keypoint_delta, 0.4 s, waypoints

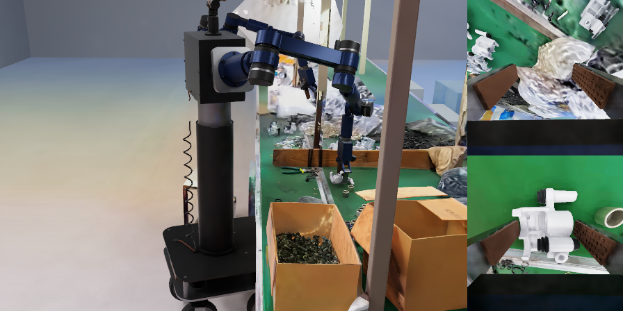R 470 842 2011, 0 100 5, 7 5 -100, 75. L 427 644 2638, 31 95 7, -44 8 89, 74. Base. Camera 860, 0 34 94, 100 0 0

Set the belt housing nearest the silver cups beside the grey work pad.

R499504500501500505501500496 L500500500498500504502500496 B500500500
